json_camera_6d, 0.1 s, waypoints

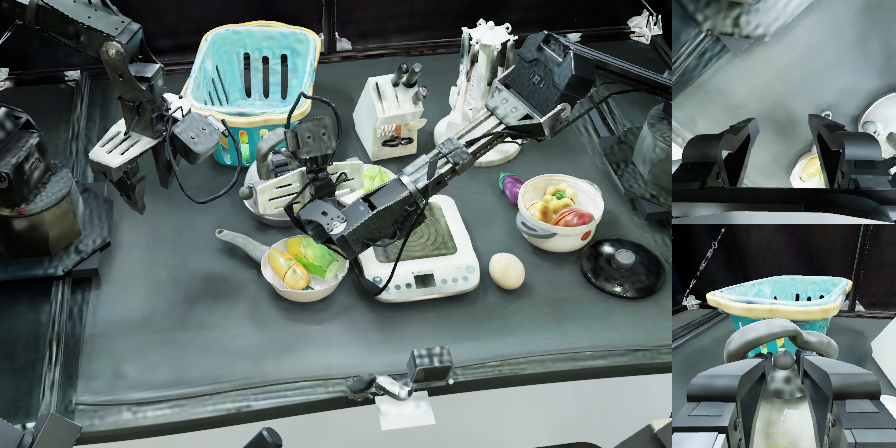R -72 -100 1304, -37 -55 74, 93 -23 29, 18. L -235 -46 1175, 5 77 64, 51 -57 65, 48. Camera 887, 0 -75 -66
{"right": {"position": [-0.072, -0.100, 1.304], "rotation": [-0.009, -0.799, -0.601, 0.927, -0.231, 0.294], "gripper": 0.018}, "left": {"position": [-0.235, -0.046, 1.175], "rotation": [-0.860, -0.295, 0.417, 0.508, -0.568, 0.647], "gripper": 0.048}}

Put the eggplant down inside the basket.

{"right": {"position": [-0.072, -0.102, 1.312], "rotation": [-0.020, -0.808, -0.589, 0.931, -0.230, 0.285], "gripper": 0.011}, "left": {"position": [-0.235, -0.046, 1.175], "rotation": [-0.860, -0.293, 0.418, 0.508, -0.566, 0.649], "gripper": 0.048}}
